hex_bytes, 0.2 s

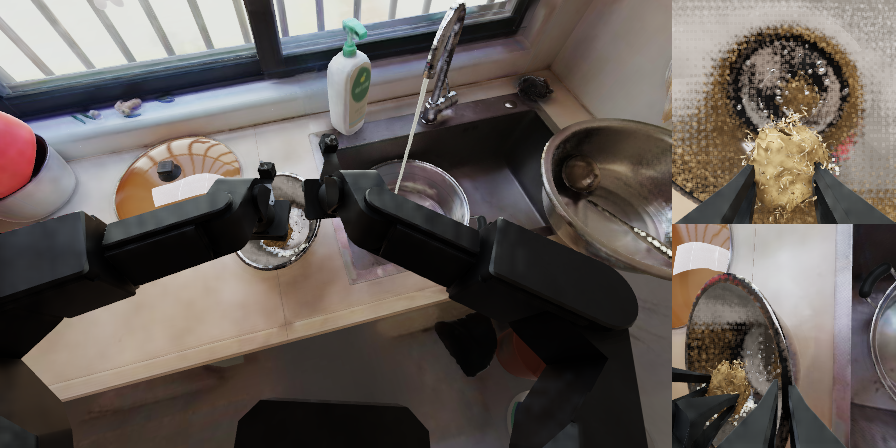R -51 497 314, -42 82 40, 90 33 27, 7. L -134 538 270, 11 98 14, 99 -10 -9, 39. Camera 811, -2 88 47, 100 2 0

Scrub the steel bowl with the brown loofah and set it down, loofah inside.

7F084D84282580382DFFF803806800800800800CC0
